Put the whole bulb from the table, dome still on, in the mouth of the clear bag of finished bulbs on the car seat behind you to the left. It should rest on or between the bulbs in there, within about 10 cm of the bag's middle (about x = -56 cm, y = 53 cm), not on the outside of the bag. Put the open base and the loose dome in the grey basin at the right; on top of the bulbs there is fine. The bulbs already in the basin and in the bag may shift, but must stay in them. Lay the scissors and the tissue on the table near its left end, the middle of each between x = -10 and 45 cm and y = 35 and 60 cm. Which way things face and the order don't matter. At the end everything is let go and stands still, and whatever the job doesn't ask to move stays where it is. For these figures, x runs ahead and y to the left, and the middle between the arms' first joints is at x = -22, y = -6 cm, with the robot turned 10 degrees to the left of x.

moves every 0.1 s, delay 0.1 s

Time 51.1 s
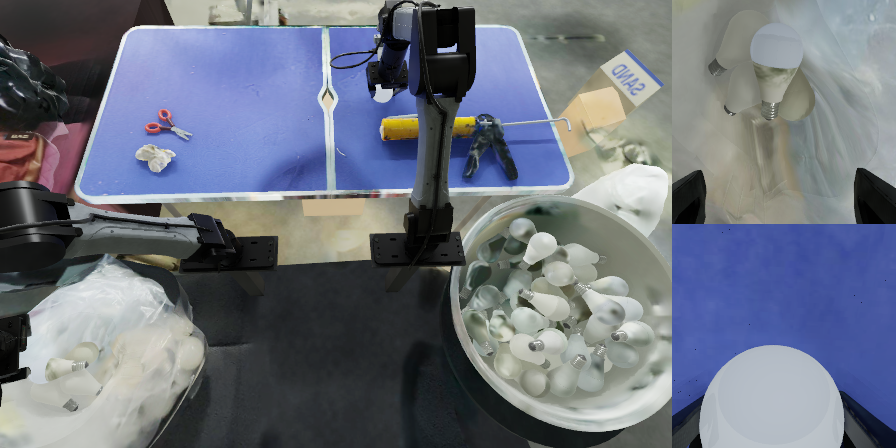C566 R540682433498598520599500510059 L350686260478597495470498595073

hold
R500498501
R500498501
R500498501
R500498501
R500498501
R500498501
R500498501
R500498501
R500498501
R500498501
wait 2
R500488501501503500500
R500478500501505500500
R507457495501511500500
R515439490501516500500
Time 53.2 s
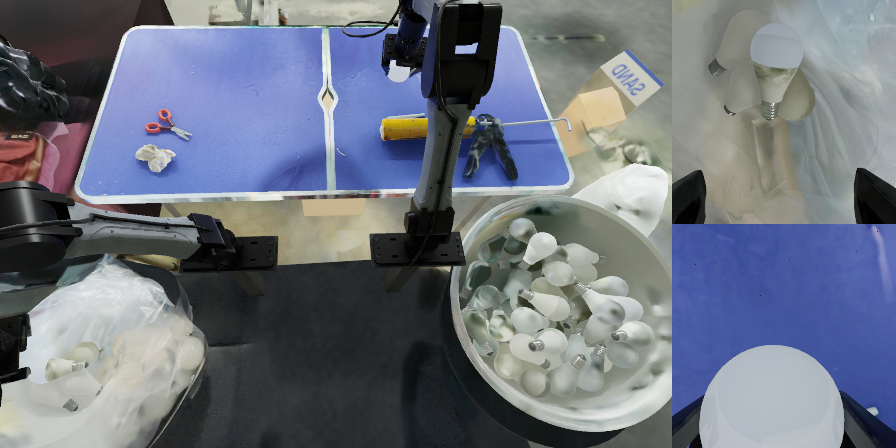C566 R557656426503597525598502480059 L350686260478597495470498595073

R569498444495525498500
R567504447496524499500
R564505447498523499500
R563503450501522498500
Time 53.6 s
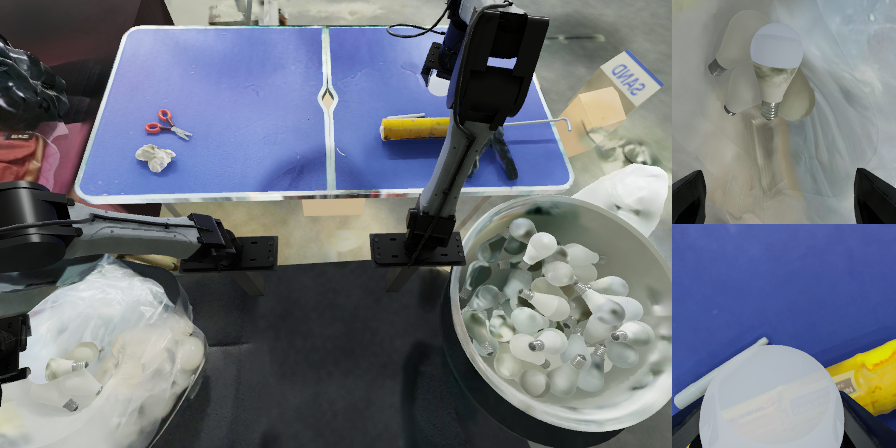C566 R577656409508598518590500457059 L350686260478597495470498595073

R560502448502522497500
R558503448502521497500
R555505445501521497500
R554507442501521497500
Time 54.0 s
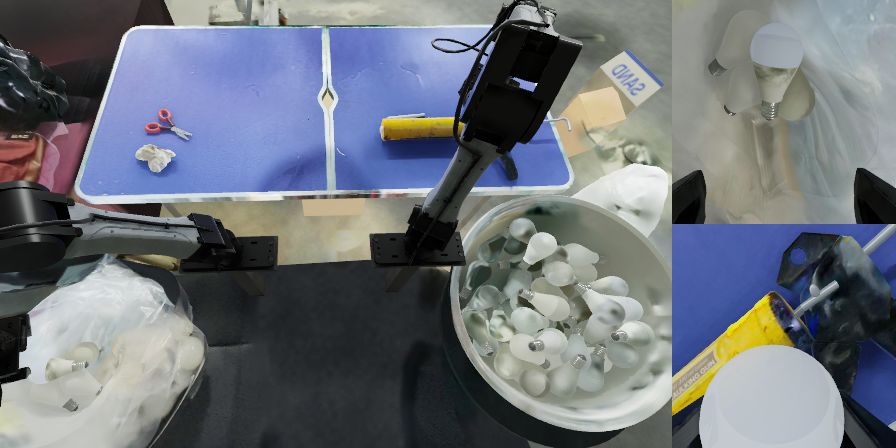C566 R597656390513598516575500434059 L350686260478597495470498595073

R550508439501520497500
R549508438501519497500
R546508438501518497500
R545509438500518498500
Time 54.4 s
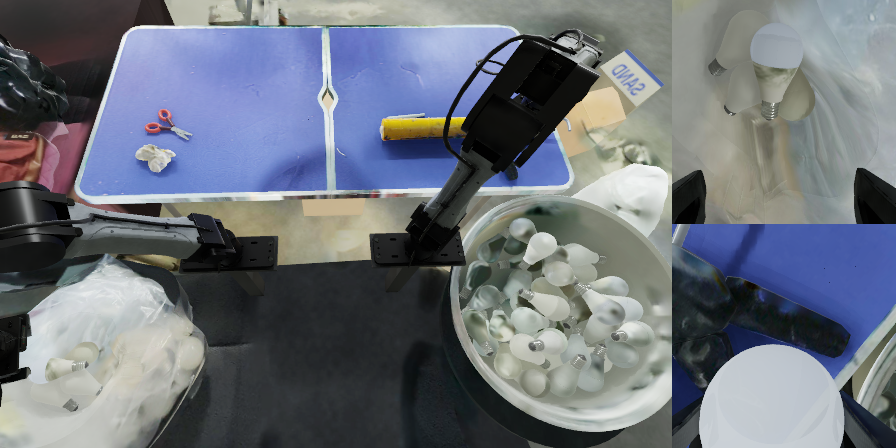C566 R615658368519598512554500416059 L350686260478597495470498595073

R542511437500517498500
R540512436500517498500
R538513435501516499500
R538513435501516499500
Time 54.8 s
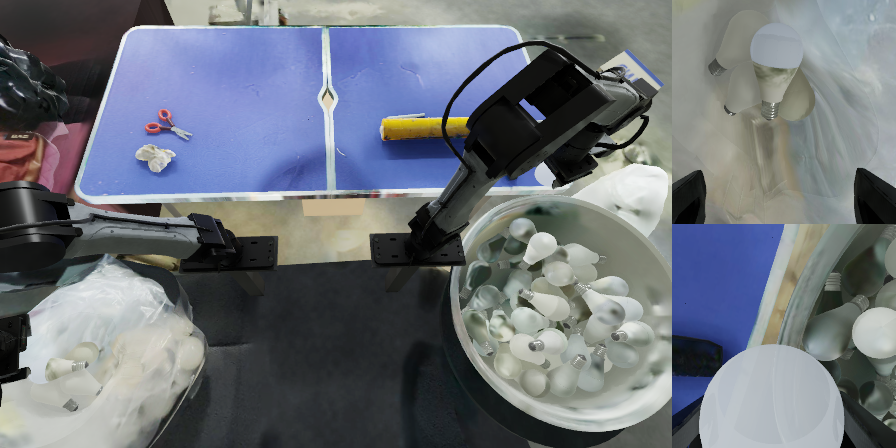C566 R631660341523597505527499404059 L350686260478597495470498595073

R537516435501516500500
R538518437500516500500
R538515441501515499500
R539511445501515498500
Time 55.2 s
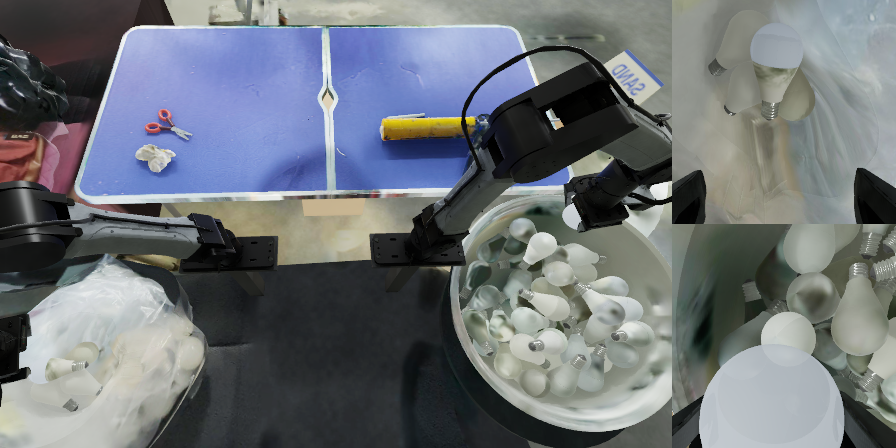C566 R642664317523597499503499400059 L350686260478597495470498595073

R531509459501511498500
R524508471501507498500
R512507488
R507506498
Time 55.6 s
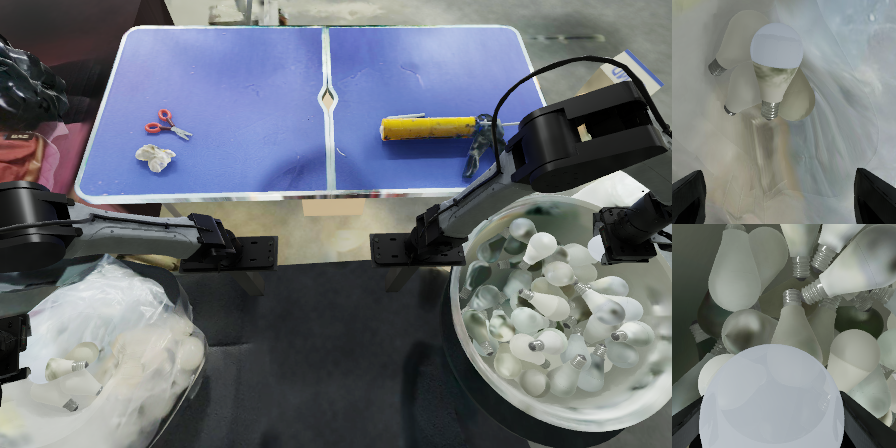C566 R648665307524597497492499400059 L350686260478597495470498595073

R504505504501497500500
R504505503501497500500
R504505503
R503506503
R503505503
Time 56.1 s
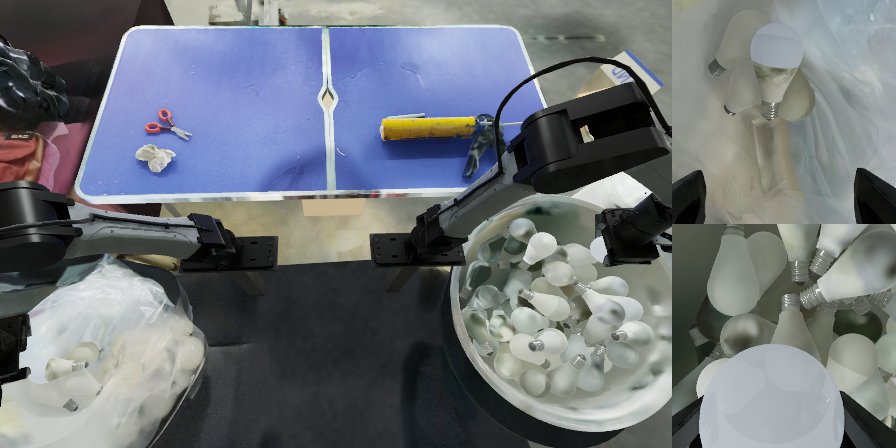C566 R649666307524597498493499400059 L350686260478597495470498595073

R502503502
R501502502
hold
hold
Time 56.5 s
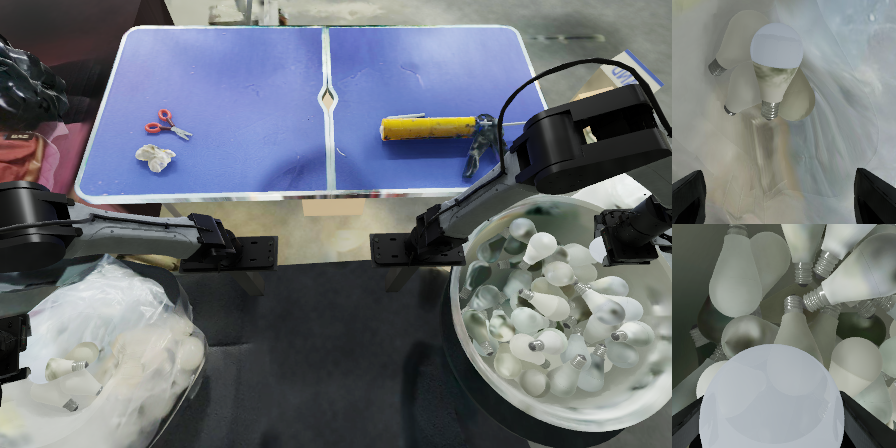C566 R650667307524597498494500400059 L350686260478597495470498595073

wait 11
R498504489500503501500
R498508479500506501500
R497516458500512500500
R497523440500517500500
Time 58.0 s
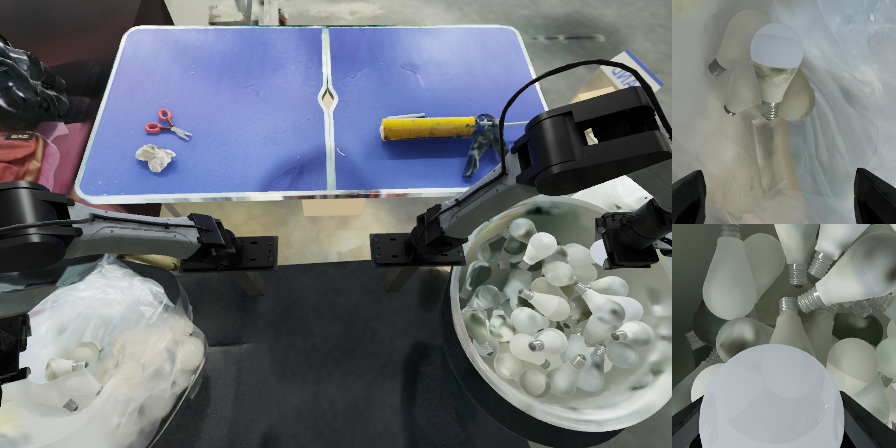C566 R649668302524597497489500401059 L350686260478597495470498595073

R497530428500520500500
R500533425499521499500
R501544438499517498500
R503553450499513498500
